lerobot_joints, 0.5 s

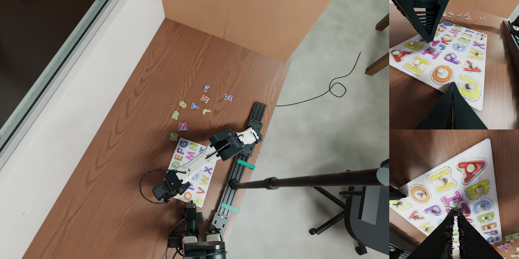R joints 56 130 102 -62 1 -15, 249 103 48, 2 1 -100, 94 -33 2, 8. L joints 26 94 9 -12 62 89, 155 165 19, 34 -81 -47, -89 -44 13, 0. Camera 166 119 1115, 11 -27 -96, -92 -39 0
{"right_j1.pos": 55.8, "right_j2.pos": 130.5, "right_j3.pos": 102.4, "right_j4.pos": -61.7, "right_j5.pos": 0.7, "right_j6.pos": -14.6, "right_grip.pos": 9, "left_j1.pos": 25.7, "left_j2.pos": 93.9, "left_j3.pos": 8.6, "left_j4.pos": -11.8, "left_j5.pos": 61.9, "left_j6.pos": 88.9, "left_grip.pos": 0}

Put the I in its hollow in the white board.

{"right_j1.pos": 57.2, "right_j2.pos": 134.7, "right_j3.pos": 107.0, "right_j4.pos": -64.1, "right_j5.pos": 0.3, "right_j6.pos": -15.5, "right_grip.pos": 0, "left_j1.pos": 25.9, "left_j2.pos": 94.3, "left_j3.pos": 8.7, "left_j4.pos": -11.9, "left_j5.pos": 54.8, "left_j6.pos": 88.6, "left_grip.pos": 0}
